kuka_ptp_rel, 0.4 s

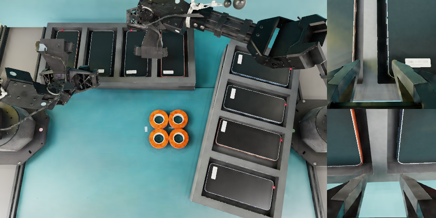R joints -26 48 -41 -18 73 -114, 329 43 81, 36 3 -93, 0 100 3, 36. L joints 12 -9 60 66 50 -128, 182 268 72, 71 -1 -70, -1 -100 1, 35. Camera -136 5 694, 29 1 -96, 0 -100 -1

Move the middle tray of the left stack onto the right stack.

R: PTP_REL {A1 -0.10, A2 0.31, A3 -0.54, A4 0.09, A5 0.38, A6 -0.22}
R: GRIP(36.5)
L: PTP_REL {A1 0.22, A2 0.11, A3 0.03, A4 0.18, A5 -0.15, A6 -0.06}
L: GRIP(37.1)
